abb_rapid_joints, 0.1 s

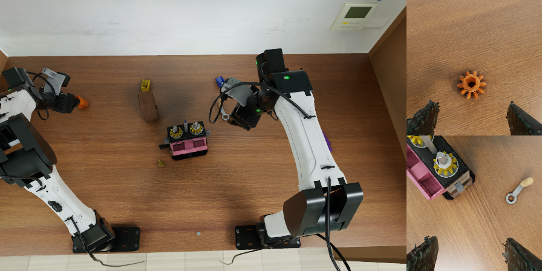R joints 6 88 88 -71 -22 -51, 322 -147 243, 24 40 -88, 87 -49 2, 56. L joints 29 123 93 -33 28 43, 480 433 90, 58 -21 -79, -34 -94 0, 59. Camera -46 -36 878, 43 -2 -90, -2 -100 2
T_ROB_R: MoveAbsJ [6.2,88.3,88.1,-71.3,-21.7,-50.7], vmax, fine, tool0;
T_ROB_R: g_MoveTo 55.8;
T_ROB_L: MoveAbsJ [29.2,122.9,93.3,-33.2,28.1,42.5], vmax, fine, tool0;
T_ROB_L: g_MoveTo 59.0;

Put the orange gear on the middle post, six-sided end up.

T_ROB_R: MoveAbsJ [-0.1,79.0,75.9,-66.6,-20.2,-44.2], vmax, fine, tool0;
T_ROB_R: g_MoveTo 56.7;
T_ROB_L: MoveAbsJ [29.1,124.3,94.8,-32.9,29.9,43.8], vmax, fine, tool0;
T_ROB_L: g_MoveTo 64.4;
